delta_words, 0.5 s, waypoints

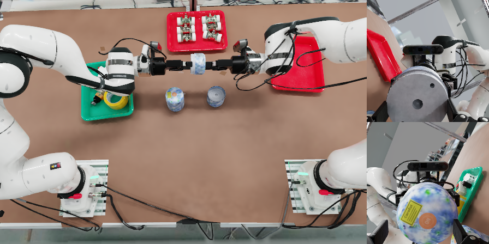R 62 808 508, -100 -1 -3, -2 91 42, 89. L 11 813 514, 100 0 1, 1 -91 -42, 81. Camera 1051, -3 95 31, 100 3 0

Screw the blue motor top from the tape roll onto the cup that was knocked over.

R left 20 down 4 away 12 cw 1 tipleft 2 L right 3 near 2 tipaway 0 close 41
